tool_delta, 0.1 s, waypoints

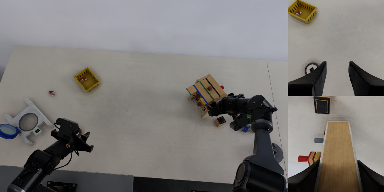R 310 813 305, -26 88 40, -88 -4 -48, 63. L -242 805 179, 24 79 57, 92 0 -38, 39. Camera 966, 0 92 39, 100 0 0

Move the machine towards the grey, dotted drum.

R496492511505495498459 L500500500500501500499
